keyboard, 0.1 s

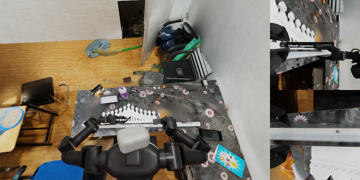R 275 1384 189, 0 100 -1, -2 1 100, 45. L -108 1272 221, 91 41 6, 7 -2 -100, 15. Camera 1401, -1 92 39, 100 1 0

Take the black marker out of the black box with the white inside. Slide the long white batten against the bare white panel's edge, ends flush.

R> x45 L> d1 x15
